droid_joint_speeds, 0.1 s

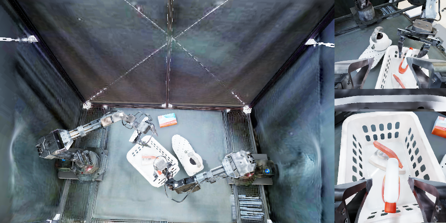R joints 19 21 5 -52 59 97, -28 33 128, 55 43 -71, 63 -78 1, 60. L joints 34 -11 20 -52 61 79, 81 72 288, -38 -70 -60, -87 48 -1, 62. Camera -235 6 1261, 45 -1 -89, 3 -100 2

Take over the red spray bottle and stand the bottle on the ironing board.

[0.01, 0.01, -0.01, -0.01, 0.02, 0.04, 0.69, 0.00, 0.00, 0.00, 0.00, 0.00, 0.00, 0.00]
